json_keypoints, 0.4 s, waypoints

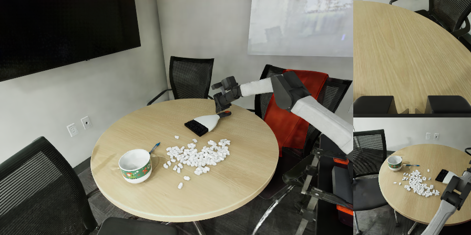R 594 -339 25, 72 -33 -61, -41 -91 0, 10. Camera 214 567 548, 53 -69 -49, -82 -56 -10
{"arm": {"points": [507.6, -299.9, 97.5, 600.5, -325.6, 24.6, 588.3, -352.6, 24.5]}}

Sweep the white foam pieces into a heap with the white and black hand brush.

{"arm": {"points": [499.6, -303.7, 95.4, 591.1, -324.4, 19.0, 579.8, -352.4, 19.0]}}
